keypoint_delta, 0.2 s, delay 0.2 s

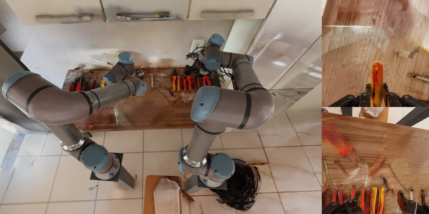R 191 845 720, -31 95 -2, -95 -31 -3, 70. L -185 930 671, -1 100 0, -29 0 96, 25. Camera 1047, 0 86 51, 100 0 0

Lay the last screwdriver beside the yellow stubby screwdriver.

R500500500496499500505501500 L493475505506499476494499523
